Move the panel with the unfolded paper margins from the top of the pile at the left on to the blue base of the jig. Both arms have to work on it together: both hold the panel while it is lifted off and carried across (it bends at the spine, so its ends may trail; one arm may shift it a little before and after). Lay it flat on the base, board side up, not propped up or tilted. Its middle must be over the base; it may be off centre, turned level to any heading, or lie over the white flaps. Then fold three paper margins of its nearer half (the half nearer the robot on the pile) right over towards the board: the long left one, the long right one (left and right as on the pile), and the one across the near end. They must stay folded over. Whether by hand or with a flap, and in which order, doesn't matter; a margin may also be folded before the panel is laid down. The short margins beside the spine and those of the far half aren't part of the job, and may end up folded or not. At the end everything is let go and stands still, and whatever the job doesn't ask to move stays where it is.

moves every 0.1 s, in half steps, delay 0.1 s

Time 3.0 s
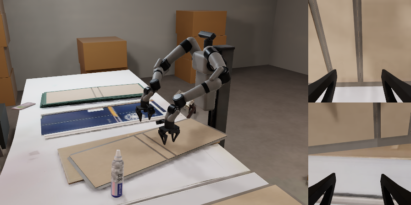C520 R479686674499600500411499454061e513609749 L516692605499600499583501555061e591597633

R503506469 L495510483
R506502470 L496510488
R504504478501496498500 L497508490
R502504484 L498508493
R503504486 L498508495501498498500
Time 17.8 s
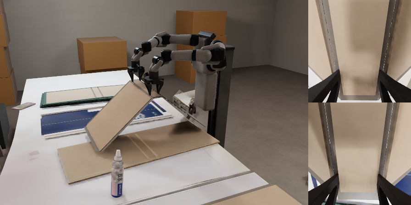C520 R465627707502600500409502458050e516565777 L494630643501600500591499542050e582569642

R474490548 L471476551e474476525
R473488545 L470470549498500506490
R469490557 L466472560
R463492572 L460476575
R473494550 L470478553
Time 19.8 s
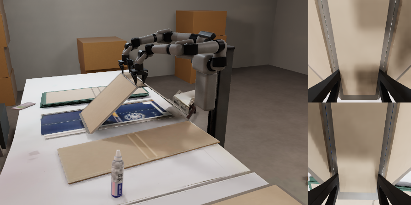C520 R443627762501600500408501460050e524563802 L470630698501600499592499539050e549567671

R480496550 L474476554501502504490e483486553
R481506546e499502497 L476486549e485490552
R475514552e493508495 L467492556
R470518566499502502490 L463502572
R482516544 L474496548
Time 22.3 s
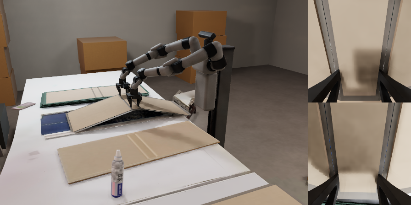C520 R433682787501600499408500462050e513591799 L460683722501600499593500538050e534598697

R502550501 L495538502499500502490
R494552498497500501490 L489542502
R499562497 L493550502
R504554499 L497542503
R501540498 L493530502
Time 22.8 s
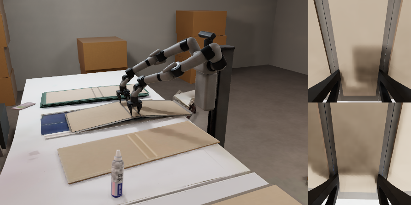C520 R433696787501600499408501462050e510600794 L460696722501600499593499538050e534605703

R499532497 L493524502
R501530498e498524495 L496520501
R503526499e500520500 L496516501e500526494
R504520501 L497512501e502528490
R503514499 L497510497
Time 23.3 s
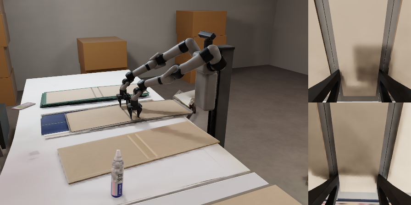C520 R433703787501600499407500462050e510606791 L459703723500600498593501537050e534610706

R503510492 L496506492
R503510492 L498504495
R502510494 L498504495e501520496
R502512494 L498508495e502524494
R503510492 L498508495
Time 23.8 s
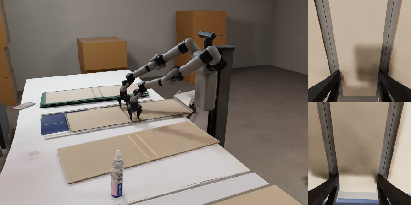C520 R433706788500600499407500462050e509608790 L459705723500600498593501537050e534613705

R503506492 L498504493
R505504493 L500504494
R503504491 L502504494
R505504493 L502502494
R503504491 L502502494
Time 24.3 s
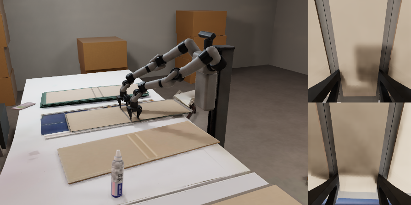C520 R433706788500600499407500463050e509609790 L459705723499600498593501537050e535615705

R503502491 L503502492
R503502491 L503504492
R503502491 L503502492
R503502491 L501502492
R503502491 L503502492
R503502491 L500502494
R503502491 L503502492
R503502491 L500502494
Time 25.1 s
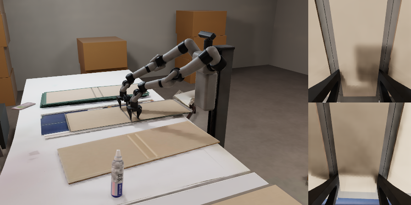C520 R433706788500600499407500463050e509609790 L459705723499600498593501536050e535615705

R503502491 L502502494
R503502491 L500500494
R503502491 L502500494
R503502491 L502502494
R503500492498498499514 L503502492499496497514
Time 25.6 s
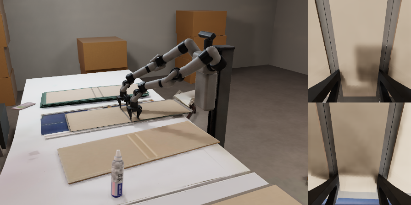C520 R433707788500600499407500463050e509610790 L459705723499600498593501536050e534615705

R503500492498498499508 L501502492499496497507
R502500494498498499505 L500500494
L502500484
R502500505 L501502479
R502502505 L500502477
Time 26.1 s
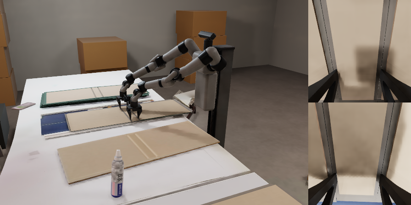C520 R433707787501600498407500462057e509609790 L458705726499600500593501536057e534615706

R502500507 L502500477
R502496505 L503496480
R502490505 L500490477
R500470506 L497470473496496501500
R497452508 L498454470496494501500e502492458
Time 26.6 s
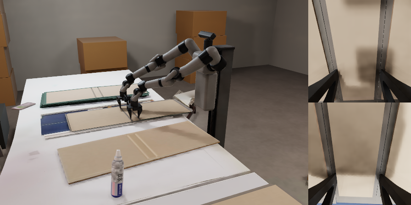C520 R434706785502600498408501461057e510608791 L460704728501600501594499535057e535614704

R515440524501512498505 L508442467495504507505e513508405
R536438536498522495505 L531446469498514512505
R553462553497528490500 L550476463500518511500
R557482561498530489500 L544494454499518515500
R551498548500524489500 L530500458498512512500
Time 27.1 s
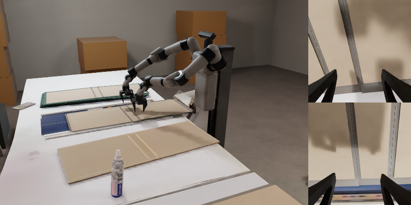C520 R442695789507600494403505475061e514596801 L469694731494600505598505519061e539616685

R555502541498524489500 L532498471500512513500
R560500539496528488500 L535494481501518515500
R550498537497522490500 L532498477500516513500
R551498548500524489500 L529500472500514513500
R559498543496528488500 L533496478503518516500
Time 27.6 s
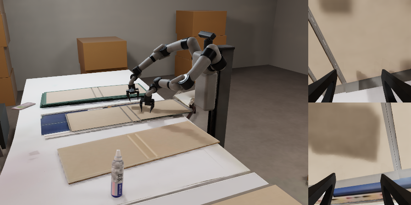C520 R455695797516598488401515495061e519591810 L481694732486598511599514501061e546618670

R555500537498524489500 L530498481502516513500
R555502543498524489500 L525498477499516515500
R562500541496526488500e533486539 L526496480500520517500
R556502539498524489500 L526496480500516513500
R560506545498526487500 L518494475500514517500
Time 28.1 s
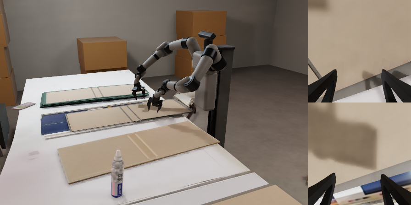C520 R468695805522596480404525515061e526587818 L494695735481596520596523481061e554618660

R565502543497528486500 L524492481501520520500
R558504534498522489500 L524496481499518515500
R561506543500524487500 L517494476498516516500
R566504541497528486500 L521490482501520520500
R561504537496524488500 L521494482500516517500
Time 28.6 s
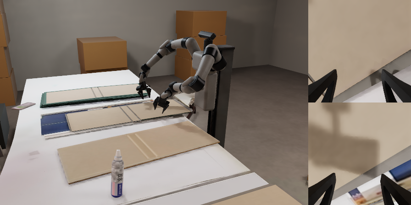C520 R481694812526592472412535533061e532584823 L506695737476592530587534464061e560615654

R563504544498524487500 L518498479498516516500
R567502539497528486500 L521494484500520519500
R562504535498524487500 L519494483500518517500
R564506540498524487500 L517494483500518517500
R567502537497528486500 L518494485501520520500
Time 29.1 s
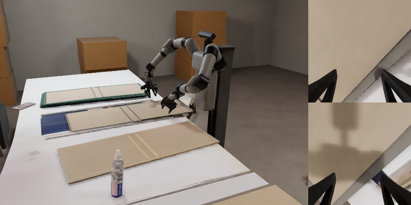C520 R494695820528588463425545549061e537581827 L518695740474588539574544449061e565612649

R562502533497524486500 L518496485500516517500
R565504538497524486500 L516496485500516517500
R567502537495528485500 L521492489501522520500
R564502534497524486500 L517496487500518517500
R567500539497524486500 L514496486500518519500
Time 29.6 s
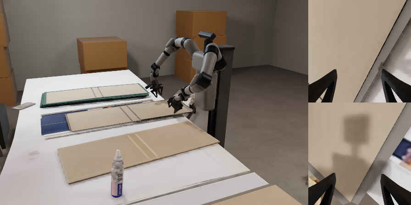C520 R508695826528584453442554561061e542580830 L531694742475583549557554438061e568608647

R560498534496524488500 L514496490501520520500
R561502537497522486500 L517498489500518517500
R540502530499514491500 L495498485498506512500
R530500522500512494500 L489496483498504512500
R532498518498512493500 L492496487500508513500
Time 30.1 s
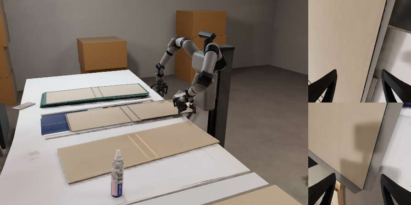C520 R519695832527580446457560567061e545579831 L539694744476579556543560432061e569606646

R537500522498512493500 L497498486498508512500
R532500524500512494500 L489500483498506512500
R525498518500510494500 L486500484498504512500
R524498515499508496500 L483500483496502511500
R522500514499506496500 L483500483497500509500e512500491
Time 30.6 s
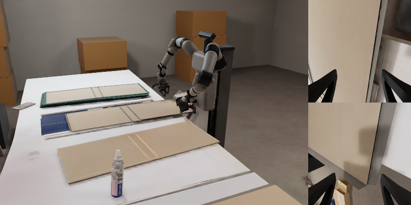C520 R523695834525578442465563569061e546579831 L544694745478577560535563431061e570605646

R522500516501506496500 L478500484497500509500e513500492
R518498515501506496500 L482500485497500508500
R520498516501506496500 L481500487497500509500
R519500513499504496500 L481498487497500509500
R517500512 L480500484497498508500
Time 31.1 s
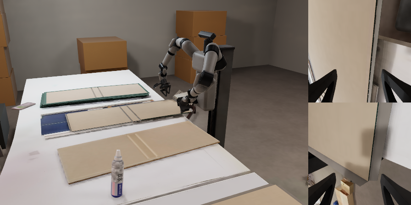C520 R526695836525577441469564570061e546579832 L545694745478576561531564430061e571606645

R512500509 L478500484497498508500
R509498505 L478502484496498505500
R509498505 L478502484496498505500
R509500505 L478502484496498505500
R509500505 L478502484495496507500
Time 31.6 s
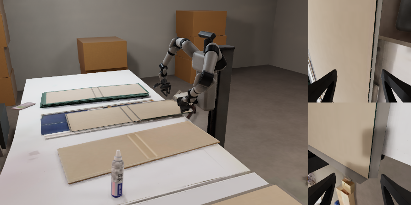C520 R526695836525577441469564570061e546579832 L545693745478576561530565430061e571606645

R509498505 L478502484495496507500
R508498507 L478500484496498505500
R509500505 L478500484498498506500
R509500505 L478500484498498506500
R508498507 L478502484496498505500
R508498507 L478502484495496507500
R509500505 L478502484495496507500
R512522507 L473522482496496505500
R515544505 L468540478496498505500
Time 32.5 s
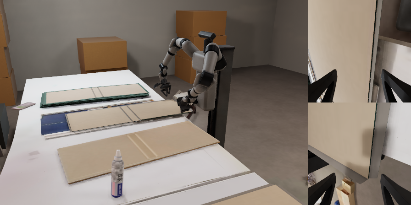C520 R526696836525577441469564570061e546580832 L545694745478576561530565430061e571606645

R519546500 L468544484496498505500
R513534492 L467528497497496508500
R512516491 L465512509499496508500
R512506490 L462506510497496508500
R516500486 L457500506497496509500
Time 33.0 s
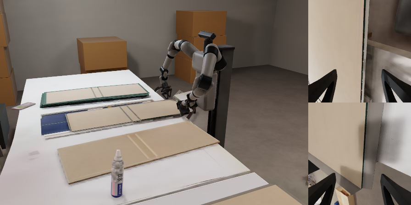C520 R529703835525577441470564570061e543585831 L545701747480576561531564430061e569612647

R515496482 L462498505497496508500
R510482491 L463490497495496507500
R510472495 L463478495495496507500
R511474493 L463476497495496507500
R513480492 L459478502497494509500
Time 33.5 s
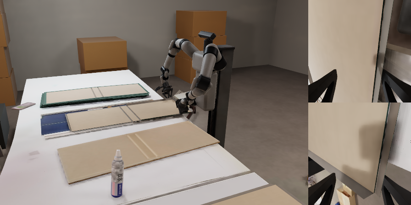C520 R530700830525576440470565570061e545581832 L543699751480576562530565430061e567613649

R516492486 L459492507497494509500
R517504483 L460502511497496508500
R516510486 L461508507497496508500
R514510490 L465514498496496505500
R511508498 L467512490496494505500
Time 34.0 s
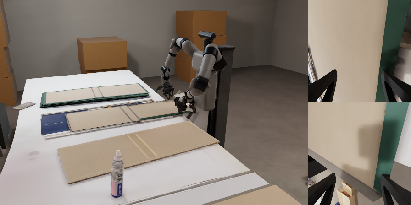C520 R532700827525577441469564571061e547579832 L541697755479576562529565430061e565615651

R511506498 L467508486495494507500
R511504500 L471504485495496507500
R508504501 L470504483495496507500
R508494501 L470496483495496507500
R508484503 L470486483495496507500
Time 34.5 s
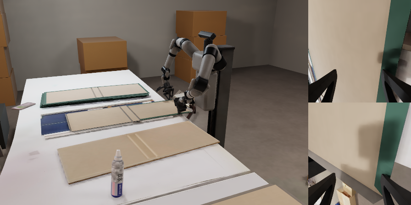C520 R532700826525577441470564571061e547579832 L541698756479576562529565430061e565615651

R505464504 L471466479495496507500
R501448515 L475450476496494505500
R509464510502518501500 L472462471495494507500
R520486503504536499500 L469476469494494506500
R534502500505542498500 L470482472494494506500
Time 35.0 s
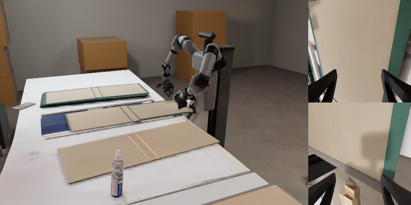C520 R532693826519577439475564573061e552573832 L542690755479576562529565430061e566610649

R533502501505540498500 L472480477495494507500e513482488
R532500501505540498500 L472480477495494507500
R528500499504540499500 L470480476495496507500
R529502502506542500500 L472478477495496507500
R529502502507542498500 L468478476495496509500
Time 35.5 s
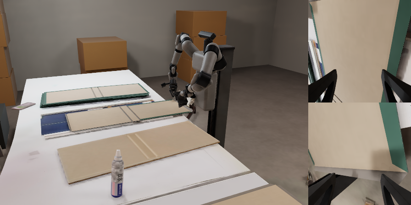C520 R539694825498579439503561579061e557570832 L542685754480576562530565430061e568607647

R527500501505538498500 L470480476495494507500
R523500502504530499500 L472484477495494507500
R521500501504524499500 L471486479495496507500
R515500501503514499500 L471492481495496507500
R510500502502514501500 L471494481495494507500
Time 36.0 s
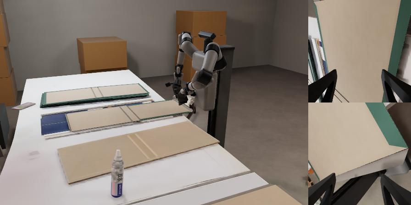C520 R543694824483581444525559577061e561568832 L542681753479576562529565430061e569603646

R509500503502516501500 L473492482495494507500
R518500502503518499500 L471490479495496507500
R516500504503518499500 L470492478495494507500
R515500501503516499500 L471492479496494505500
R512500502503510499500 L472494483496496505500
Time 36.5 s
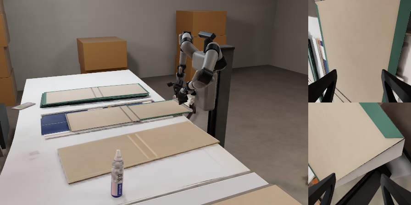C520 R545694824475581448535558574061e562567831 L542679753479576562530565430061e570602645

R508498503 L470496483495496507500
R505498504 L470498483495494507500
R505500504 L472500483495494507500
R506500502 L472500483495496507500
R506500502 L470500483495496507500e497484501
R506500502 L471500481495496507500
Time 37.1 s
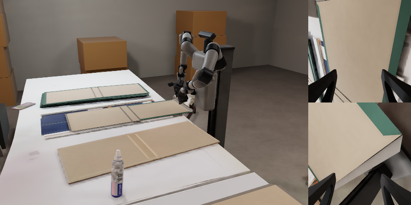C520 R546694824474582449537558573061e562566831 L542678752479576562530565430061e570601645

R506500502 L472500483495496507500
R506500502 L475500487497496508500
R504500501 L475500487497496508500
L473500486497496508500
L473500486497494508500
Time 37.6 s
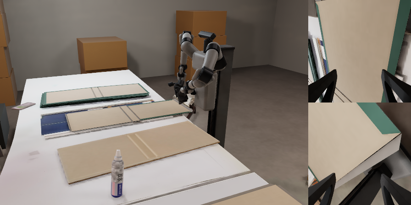C520 R546694824474582449537557573061e562567831 L542678752479576561530565430061e570600645

L473500486497496508500
L473500486495496507500
L471500485495496507500
R504524501 L471500485497496508500
R506546502 L471498487497496508500
R499548496 L473500486495496507500
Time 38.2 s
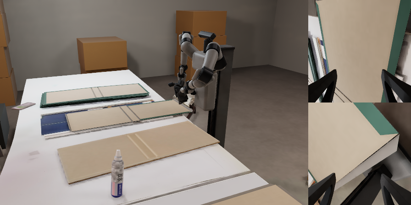C520 R546697824473582450538557573061e561568832 L542678752479576561530565430061e570600645

R486536493 L473500486495496507500
R477516492 L472500488497496508500
R471504492 L471500487497496508500
R468488495 L472498488497496508500
R470476494 L473500486495496507500
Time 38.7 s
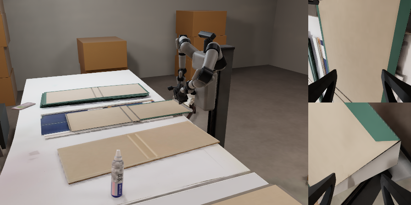C520 R545703823474582450538557573061e556574833 L542678752479576561530565430061e570600645

R470474494 L473500486495496507500
R469480491 L471500485497496508500
R466492488 L471500487497496508500
R464500487 L471500485495496507500
R470506489 L473500486495496507500
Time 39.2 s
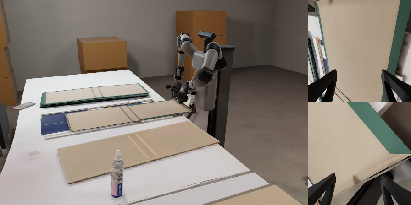C520 R539699822474583450539556573061e558571832 L542678752479576561530565430061e570600645

R472510488 L473500486497496508500
R481508493 L472498488497496508500
R488504498 L471500485495496507500
R493502502 L471500485495496507500
R493502502 L472500488497496508500
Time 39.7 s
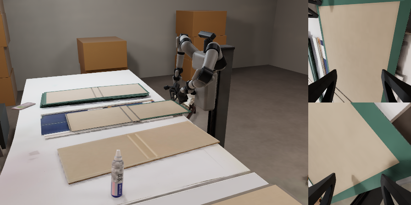C520 R536701819474582449538557573061e557572832 L542678752479576561530565430061e570600645

R492494504 L472498488497496508500
R492484504 L471500485497496508500
R496452505 L473500486495496507500
R498424506 L473500486495496507500
R497412508 L471500487497496508500
R500412513e566434475 L471500487497496508500
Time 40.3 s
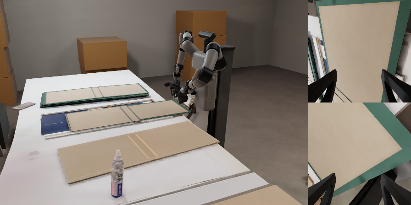C520 R538691819475582449539557572061e564565831 L542678752479576561530565430061e570600645

R499446508e534460483 L473500486495496507500
R504482508 L471500485495496507500
R509500499 L472498488497496508500
L473500486497496508500
L473500486497496508500
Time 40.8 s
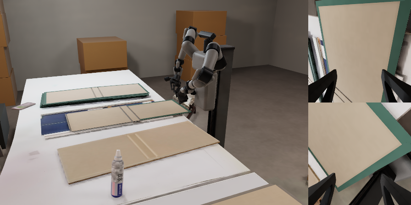C520 R537682821473583451538556573061e571557828 L542678752479576561530565430061e570600645

L471500485495496507500
L471500485495496507500
L473500486497496508500
L472498488497496508500
L471500485495496507500
L471500485495496507500
